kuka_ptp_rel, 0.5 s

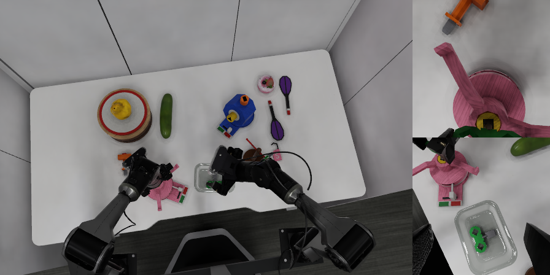R joints 37 83 -55 28 38 -43, 251 -52 195, 25 54 -80, 87 -49 -6, 89. L joints -34 96 -62 1 58 -63, 253 146 102, -1 0 -100, 49 -87 -1, 63. Camera 65 2 1257, 27 -3 -96, -13 -99 0

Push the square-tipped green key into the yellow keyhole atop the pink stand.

R: PTP_REL {A1 -7.53, A2 -10.57, A3 2.30, A4 -20.87, A5 4.04, A6 5.09}
R: GRIP(89.8)
L: PTP_REL {A1 0.39, A2 -0.49, A3 0.71, A4 0.26, A5 -0.54, A6 42.62}
L: GRIP(49.3)
